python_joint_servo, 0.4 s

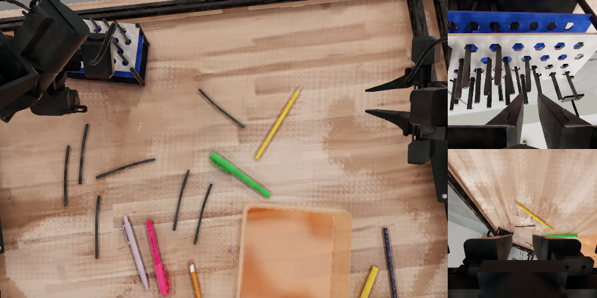R joints -52 34 17 -26 -27 -48, 124 -268 117, 24 75 -61, -94 3 -34, 30. L joints 41 90 61 -38 -32 140, 276 226 143, 64 4 -77, 11 98 14, 12. Camera 5 -8 699, 11 -1 -99, -11 -99 0
right.servo_j([-0.904, 0.593, 0.294, -0.446, -0.474, -0.837])
right.gripper.move(0.030)
left.servo_j([0.717, 1.569, 1.071, -0.660, -0.565, 2.452])
left.gripper.move(0.012)

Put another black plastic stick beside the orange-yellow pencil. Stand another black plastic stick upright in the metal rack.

left.servo_j([0.689, 1.624, 1.302, -0.864, -0.391, 2.306])
